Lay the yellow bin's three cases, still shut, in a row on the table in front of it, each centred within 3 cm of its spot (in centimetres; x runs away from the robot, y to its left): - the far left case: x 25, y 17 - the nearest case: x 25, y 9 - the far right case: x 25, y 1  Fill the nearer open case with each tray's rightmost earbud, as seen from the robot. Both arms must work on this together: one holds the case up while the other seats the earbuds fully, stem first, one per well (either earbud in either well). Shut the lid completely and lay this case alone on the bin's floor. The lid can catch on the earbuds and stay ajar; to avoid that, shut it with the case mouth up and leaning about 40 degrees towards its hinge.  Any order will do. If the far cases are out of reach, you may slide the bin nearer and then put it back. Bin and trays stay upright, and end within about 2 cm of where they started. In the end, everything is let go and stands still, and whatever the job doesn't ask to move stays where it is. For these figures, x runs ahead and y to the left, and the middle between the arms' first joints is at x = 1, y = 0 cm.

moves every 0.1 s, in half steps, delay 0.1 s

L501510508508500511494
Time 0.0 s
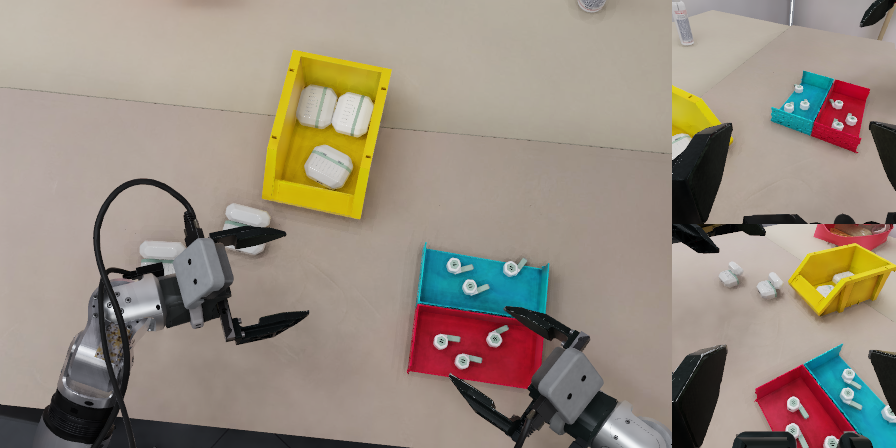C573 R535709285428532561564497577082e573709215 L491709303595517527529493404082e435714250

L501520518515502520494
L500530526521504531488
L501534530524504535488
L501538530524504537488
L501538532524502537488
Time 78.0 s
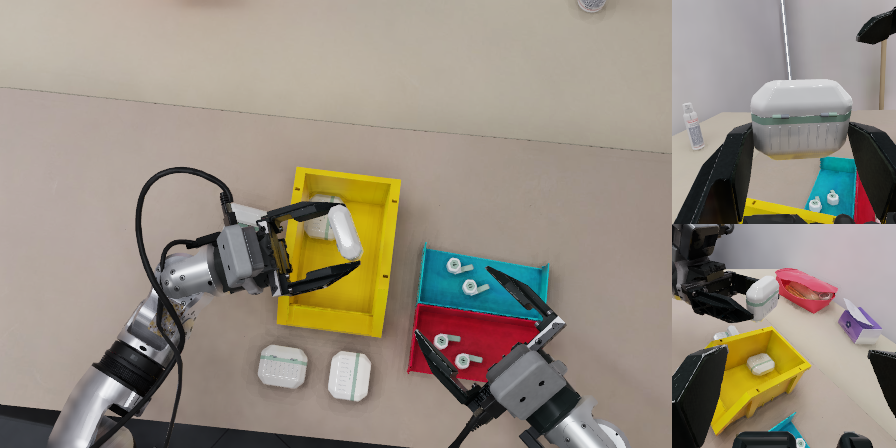C573 R527692291436515576571473565081e579672219 L505701310595477521524510403053e440710260

R562530496478496516500 L502528500497504531500
R560526497480496517500 L502532500495504533500
R562530496476494518500 L502538502494504537500
R564528498478496516500 L500544500495506545500
R554524498482496513500 L500546500493506548500
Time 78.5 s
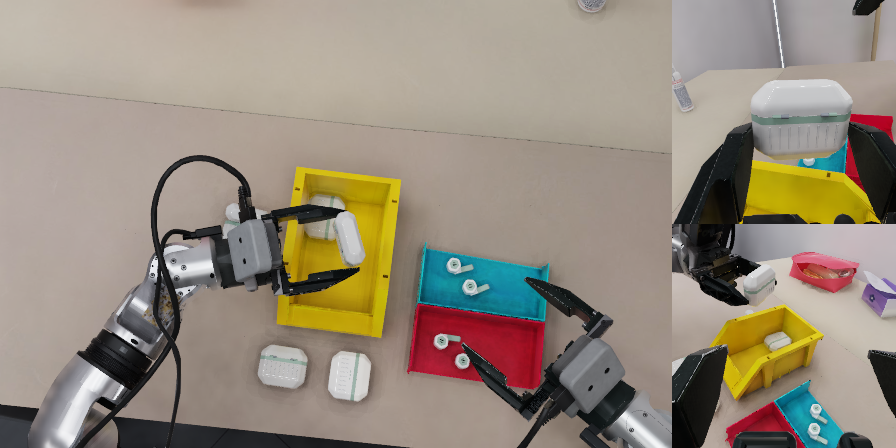C573 R538698290430519569569491572081e578671218 L506707310598502518518513402053e438705262

R532514499489500508500 L500548500493506548500
R518508501493502505500 L498548500493504548500
R510504500 L498550500493504548500
R508504501 L496550503493504548500
R508504501 L496550503491504548500
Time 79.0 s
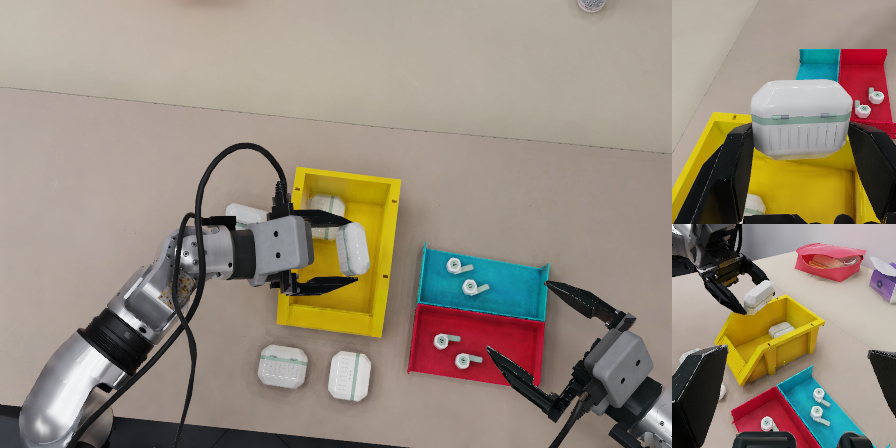C573 R543700290428520566568499574081e579672218 L507716309592537512507514401053e439698266

R508504501 L494550503491502548500
R506502501 L492550503491502548500
R504502499 L493550505493502548500
L493550505494502550500
L491550505494502550500
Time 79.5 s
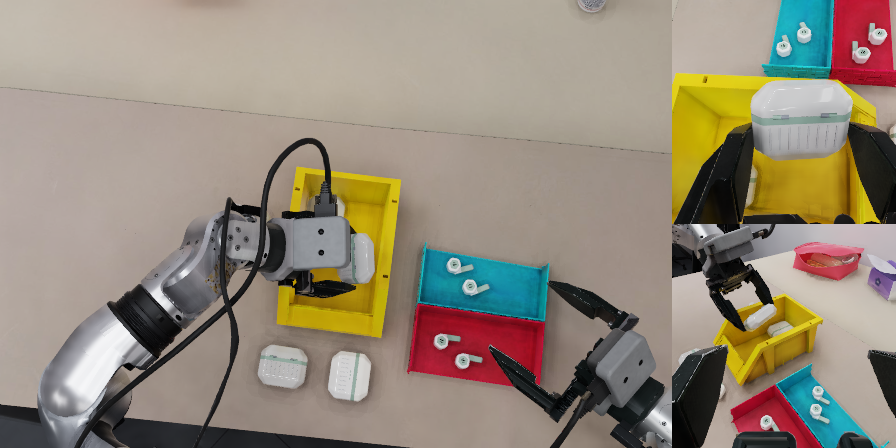C573 R544700290429521567569500573081e579672218 L508727309572569505497510401053e446692272

L489548506494502550500
L487548508494500550500
L487546508495500549500
L487546508495500549500
L487544508495500549500
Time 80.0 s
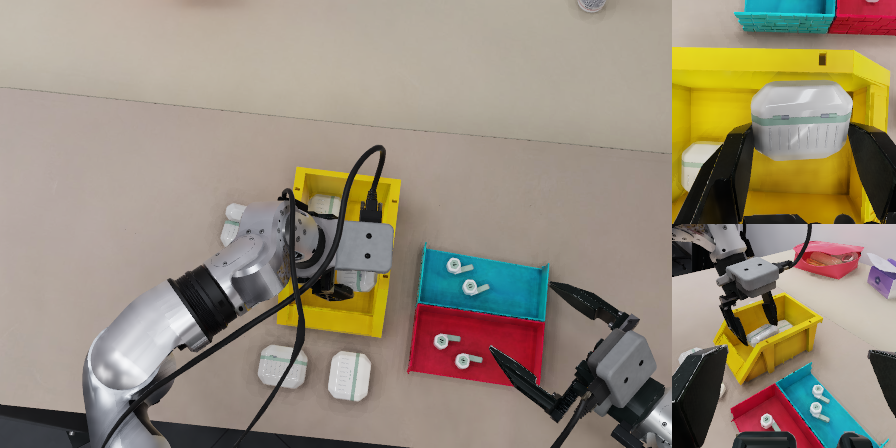C573 R544701290429521567569500573081e579672218 L508736309543590499489504401053e458689276

L485542510495500547500
L484528513499498533500
L484522513500498526500
L487518510500498524500
L493516509501500522500
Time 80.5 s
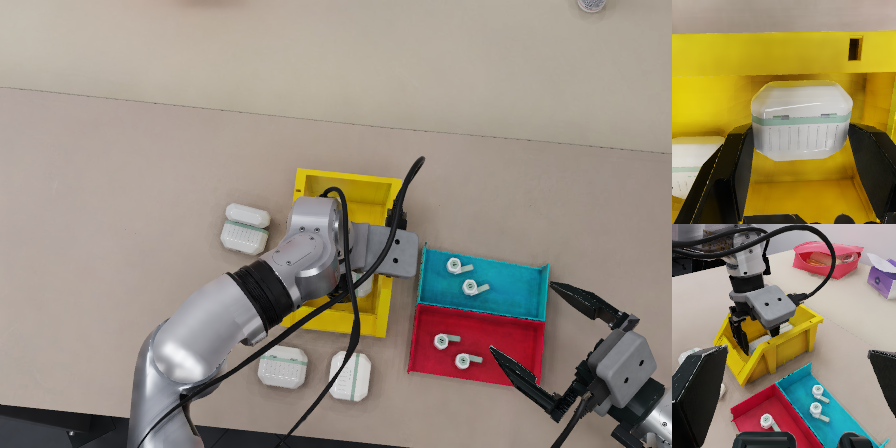C573 R544700290429521567569500573081e579672218 L507744308520598494486497401053e469689277

L488514512502498516500
L488514512504498510500
L493514509503498506500
L493516507
L493512507
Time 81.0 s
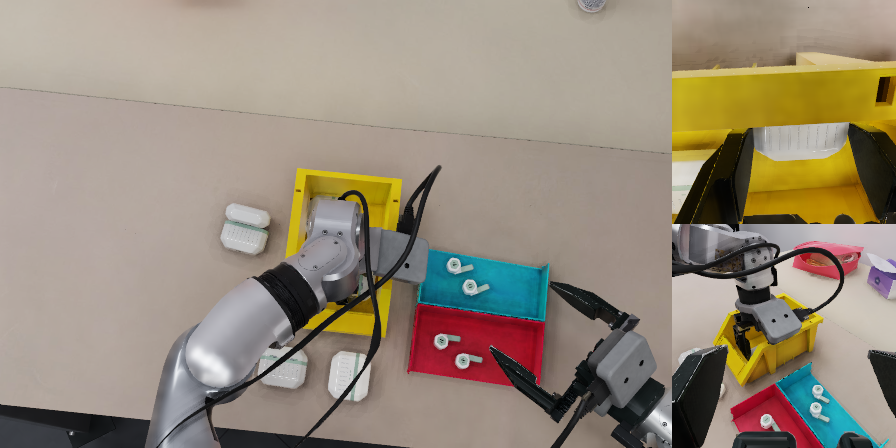C573 R544700290429521567569500573081e579672218 L507747309513599494486496401053e475690277

L493506507
L495502507
L495500507503498504514
L495500507503498504508
L495500505
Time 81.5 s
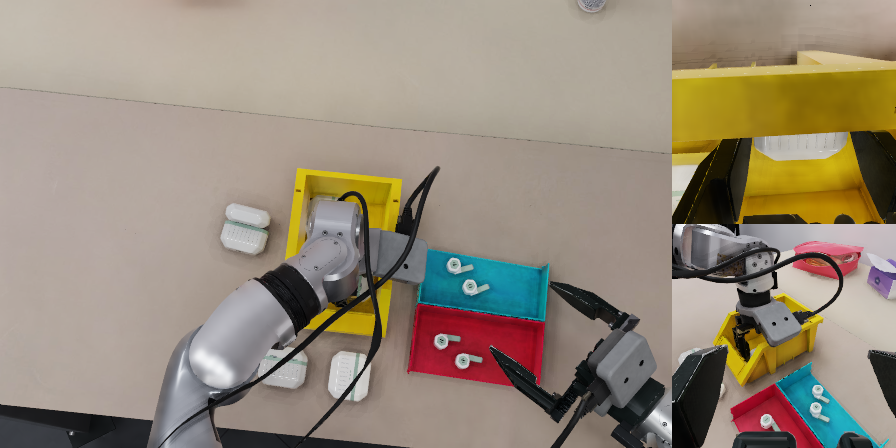C573 R544700290429521567569500573081e579672218 L506748309512599495487496401063e475691276

L497498505
hold
hold
hold
hold
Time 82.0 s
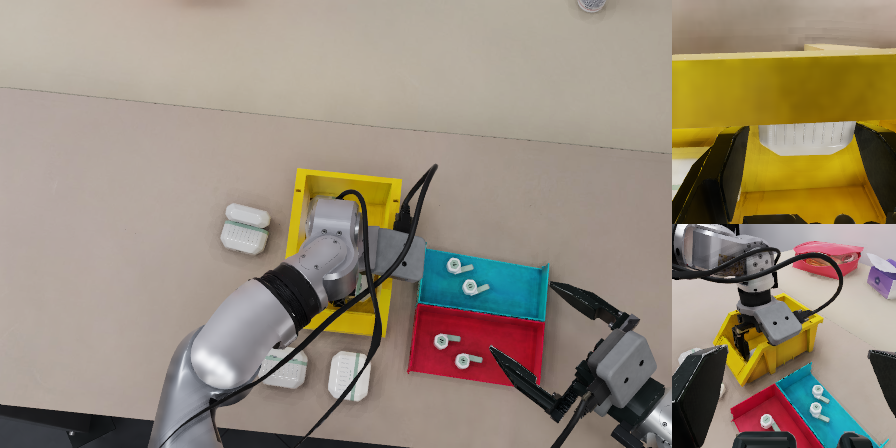C573 R544700290429521567569500573081e579672218 L506747310512599496487497401061e475690277

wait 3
L498470502
L497440507504500501500
L485452523519500503500
L477482532525500504500
L479502532525500504500
L481504531523498505500
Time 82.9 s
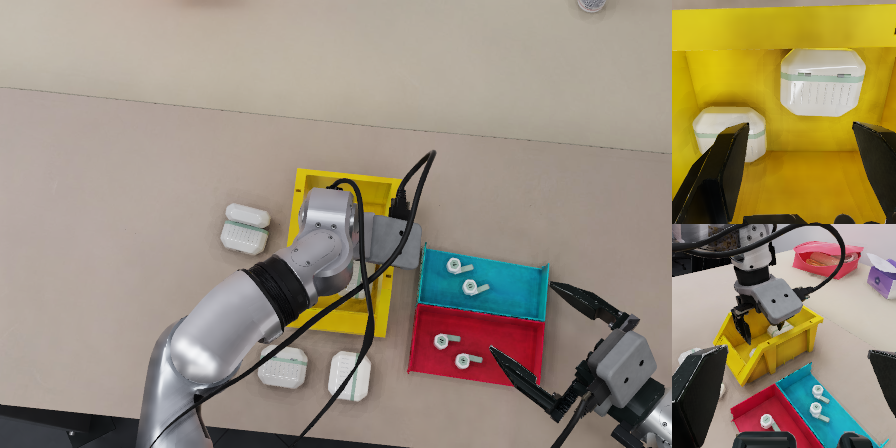C573 R544700290429521567569500573081e579672218 L503740314510599506487508401061e472686278

L482504527521498503500
L484502525519498503500
L485502521514498502500
L488502516512500502500
L488502514510500502500
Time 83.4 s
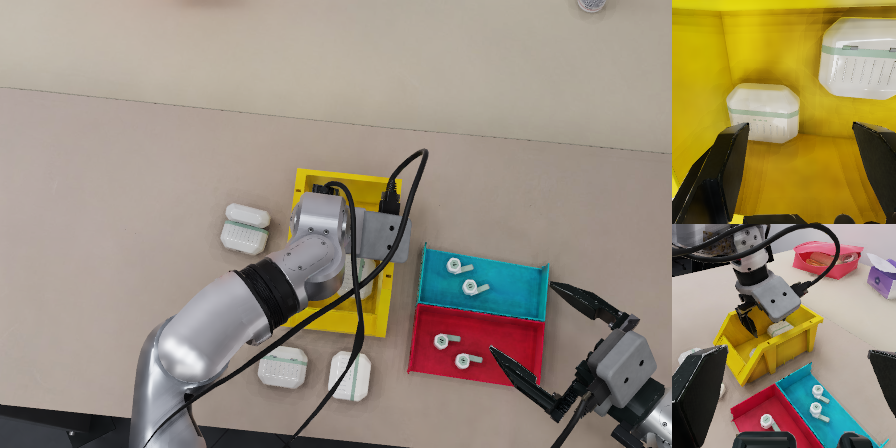C573 R544700290429521567569500573081e579672218 L500740320508598520487521403061e469686278

L490502516510498502500
L488504516510498500500
L490504512508498501500
L493502507
L498500502
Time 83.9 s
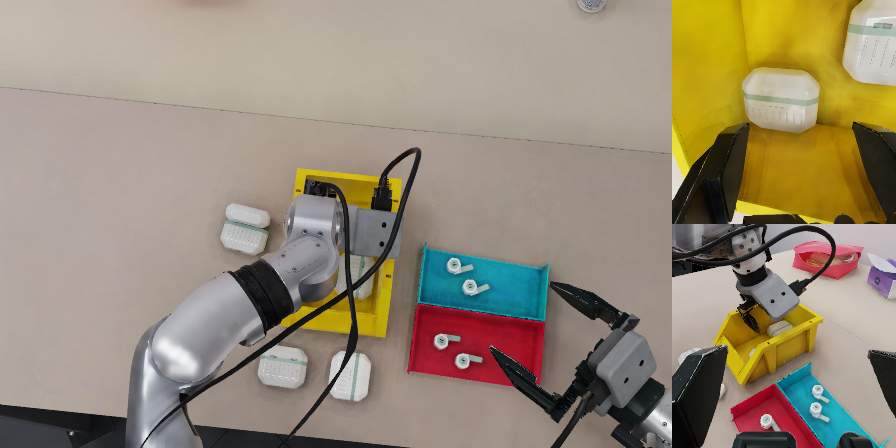C573 R544700290429521567569500573081e579672218 L498740323506596527487528405061e468687278

hold
hold
L503504518504496499500
L507506533508494499500
L503518532508494499500
L495526519
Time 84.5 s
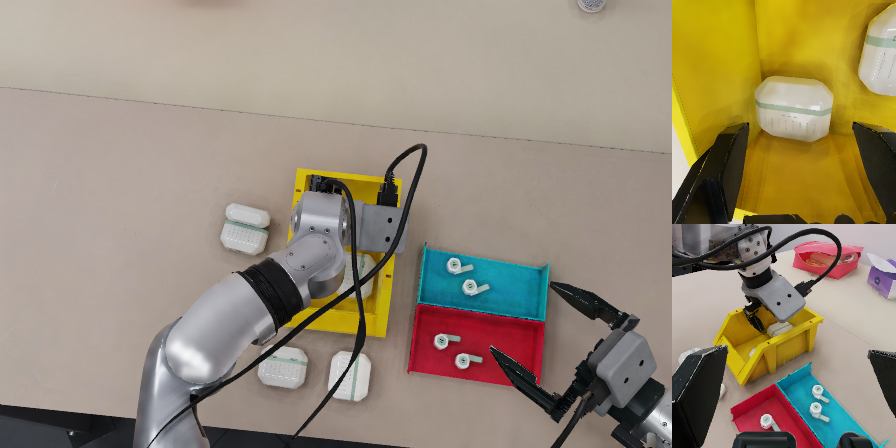C573 R544700290429521567569500573081e579672218 L500741326506595530488531406061e471688277

L495530507
L499526504500500500500
L500518502496500501500
L498512500494500501500
L497508496494500501500
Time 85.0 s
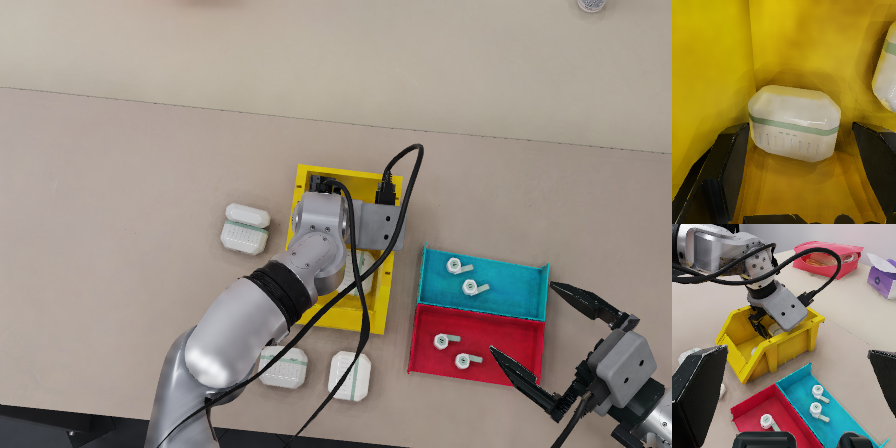C573 R544700290429521567569500573081e579672218 L500746327506595530489531405061e474691277

L497510492492500501500
L496510488490500502500
L496510484490500502500
L497508478488500502500
L496508474486500502500
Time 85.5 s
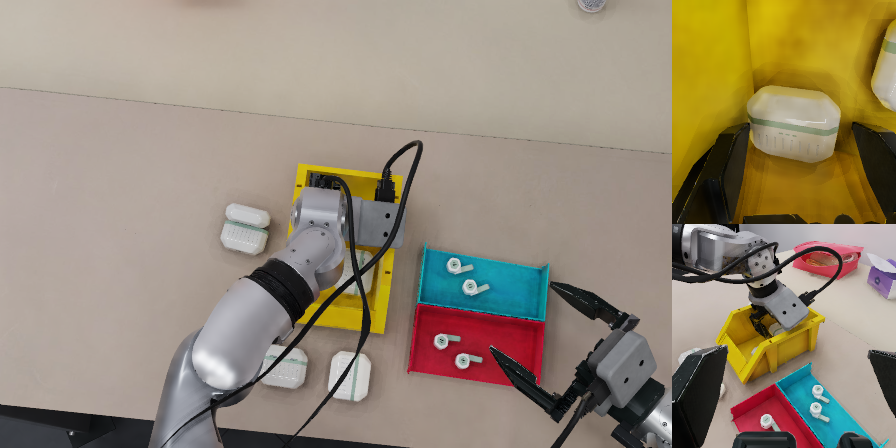C573 R544700290429521567569500573081e579672218 L499746327506596528488528405060e475691276

L496508472484498502500
L495508470484498502500
L497508470482498503500
L497506468482500501500
L498508474484500500500
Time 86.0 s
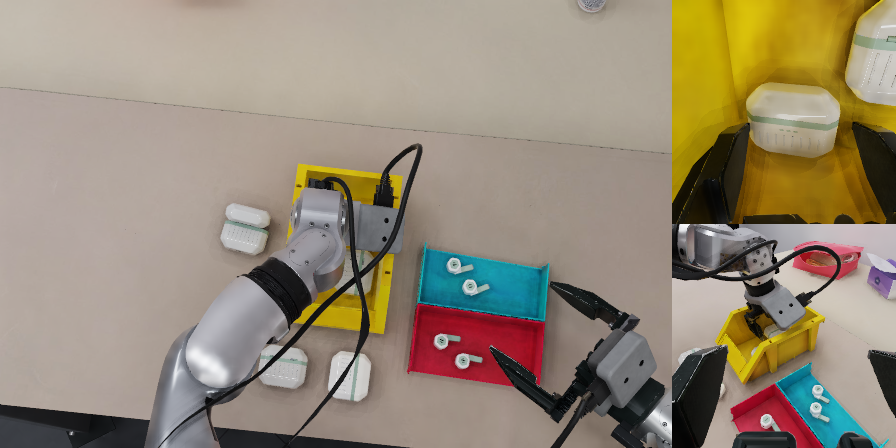C573 R544700290429521567569500573081e579672218 L498746323504598521488521403060e474690277

L500508476488500500500
L499496482492498501500
L501484482492500499500
L501488494496500499514
L501494506498500498514
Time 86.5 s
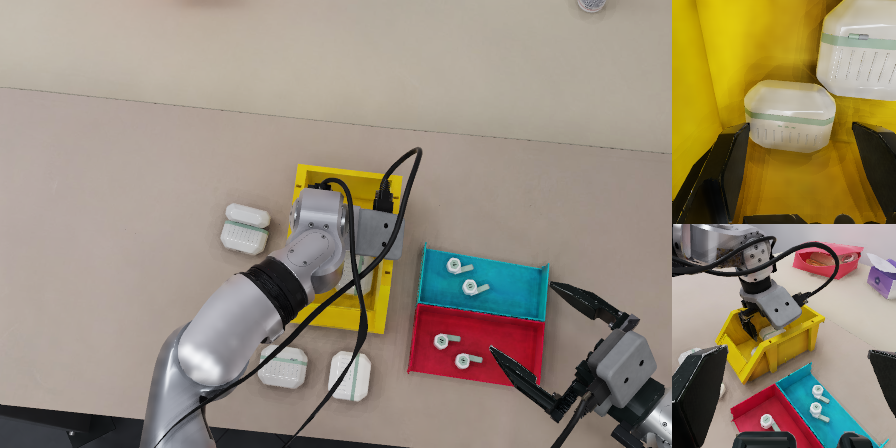C573 R544700290429521567569500573081e579672218 L498744320503599516488516402066e473689277

L501510506498500500508
L500518502496500501500
L498522498
L495520497494498501500
L496512499
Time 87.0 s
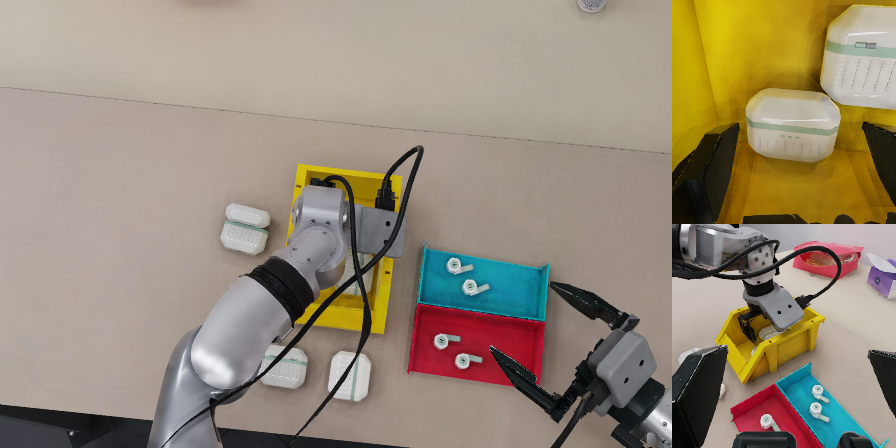C573 R544700290429521567569500573081e579672218 L499746321504599514488514402073e475690276

L498506498
L494504499
L496504499
L495504497498500500494
L496504499498500500494
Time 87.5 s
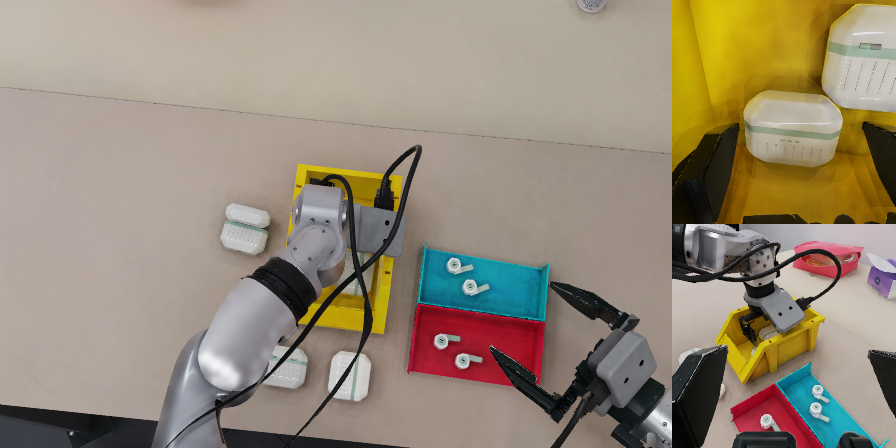C573 R544700290429521567569500573081e579672218 L499747321504599513489513402072e477691276

L498504498498500500488
L502502498500500500488
L502502500500500500488
L502502498500500500488
L500500500500500500488
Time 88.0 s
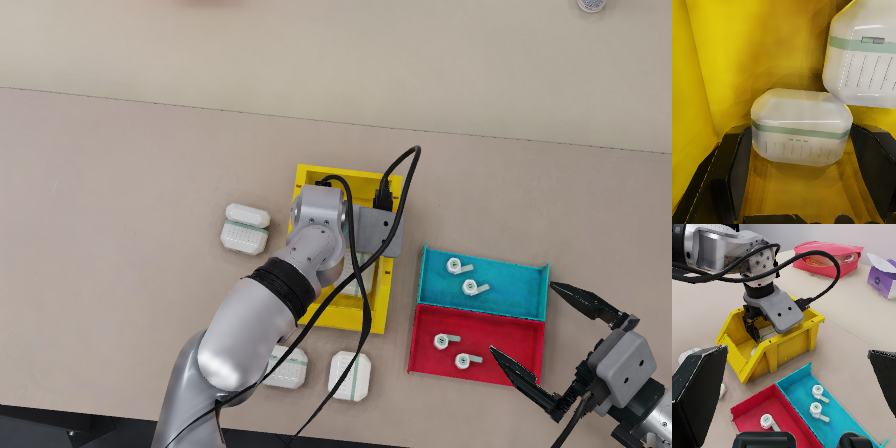C573 R544700290429521567569500573081e579672218 L498747321503599513489513402055e477691276

L500500498500500500488
L498500500500500500494
L500500500500500500494
L502490500500500500494
L502478500500500500504
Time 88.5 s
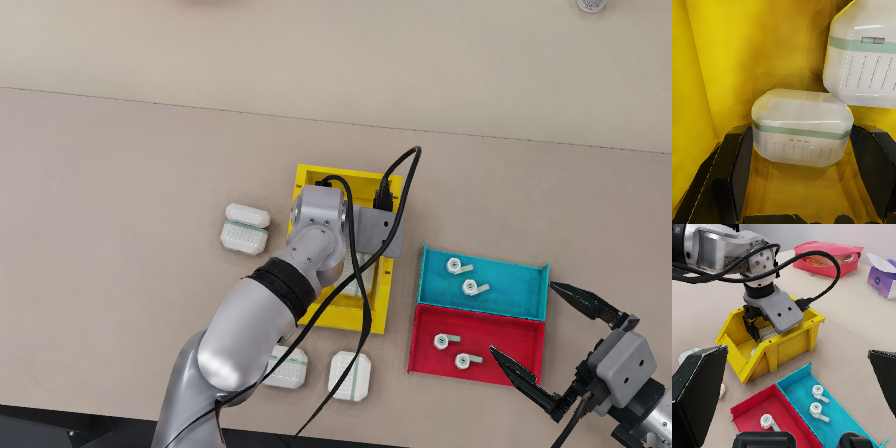C573 R544700290429521567569500573081e579672218 L498747321503599513488513402055e476691276

L504464499
L506454501
L506468499
L506484499
L504492499
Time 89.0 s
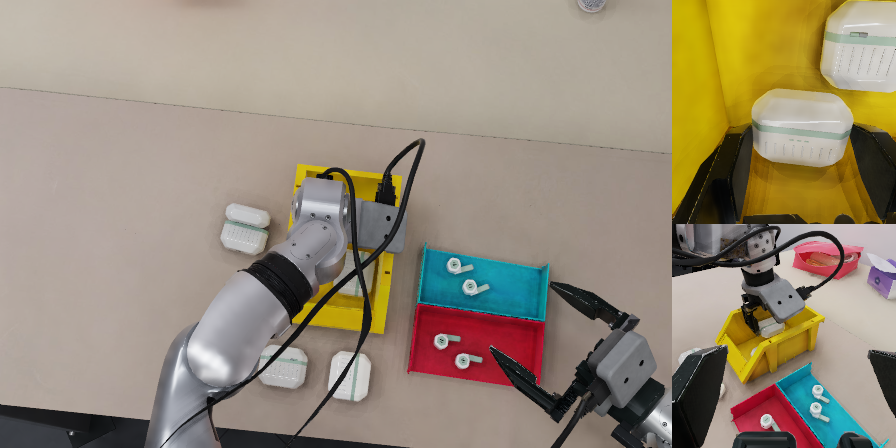C573 R544700290429521567569500573081e579672218 L499742321503599513488513402055e475688277

L502492502
L502492502
L503492504
L502494502
L502496502
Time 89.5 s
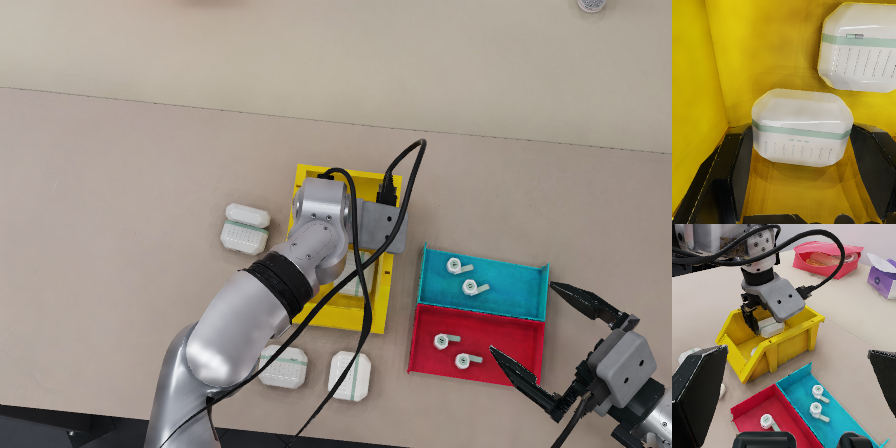C573 R544700290429521567569500573081e579672218 L499741321503599513488513402055e475687277

hold
hold
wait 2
L502460500
L500420500
L492388489492500501500
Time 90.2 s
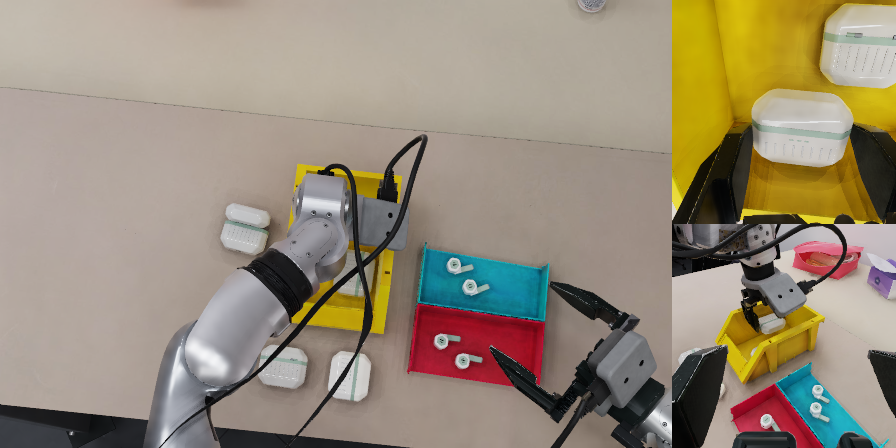C573 R544700290429521567569500573081e579672218 L499734322504599514488514402055e474684277

L482386476484500502500
L463428457468498505500
L448472441457498507500
L443504432455500507500
L441506432458500504500
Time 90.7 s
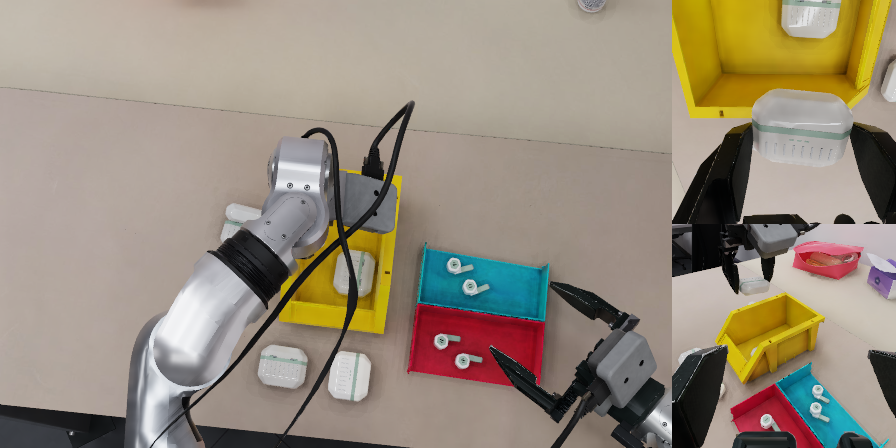C573 R544700290429521567569500573081e579672218 L491719314501600494490494401055e468673277

L452510441466502503500
L454514440480500503500
L450514439494500503500
L443514434
L463514445500502502500e447472474
